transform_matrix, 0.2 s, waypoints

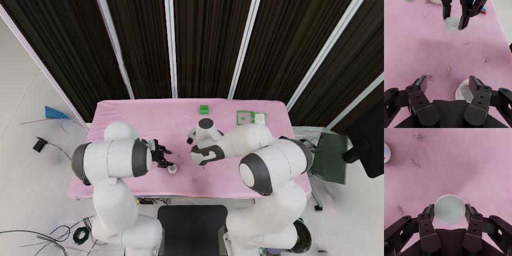R 426 -59 83, 0 -1 -100, 82 -57 0, 51. L 406 126 72, 10 -77 -63, -98 -20 9, 68. Camera -104 24 1199, 54 -2 -84, -1 -100 2
right matrix: 0.571 0.821 -0.002 0.426 0.821 -0.571 -0.006 -0.059 -0.006 0.002 -1.000 0.083; gripper: 0.051
left matrix: 0.193 -0.976 0.100 0.406 -0.609 -0.199 -0.768 0.126 0.769 0.088 -0.633 0.072; gripper: 0.068

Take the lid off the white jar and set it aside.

right matrix: 0.558 0.830 -0.006 0.436 0.830 -0.558 0.000 -0.084 -0.003 -0.005 -1.000 0.064; gripper: 0.011
left matrix: 0.274 -0.955 0.117 0.425 -0.691 -0.280 -0.666 0.108 0.669 0.101 -0.736 0.069
